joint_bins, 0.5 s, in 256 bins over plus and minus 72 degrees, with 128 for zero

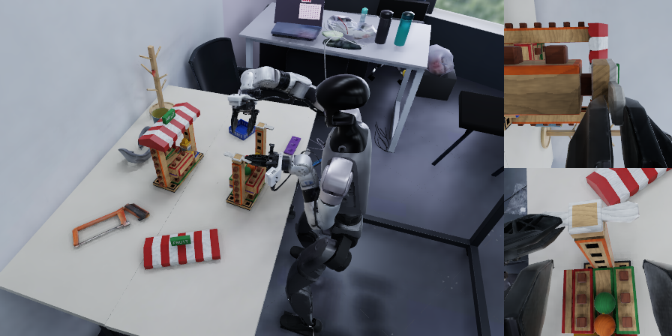R joints -116 -37 59 39 52 59 75, 322 33 279, -5 76 -65, 97 -12 -21, 49. L joints -17 3 -42 -47 -43 -35 66, 279 101 228, 98 17 0, 0 0 100, 5. Camera 13 864 972, 23 -68 -70, -95 -31 0

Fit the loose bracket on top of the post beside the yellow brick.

128 128 128 128 128 128 128 155 133 130 127 131 124 125 125 0
